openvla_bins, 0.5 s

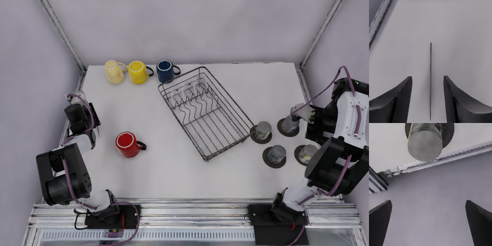R 501 47 856, 3 51 86, 34 -81 47, 86. L -405 -26 1025, -28 -48 83, 94 -30 15, 34. Camera 954, -3 -51 -86

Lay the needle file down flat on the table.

128 128 128 128 128 128 255 128 128 128 129 128 128 101
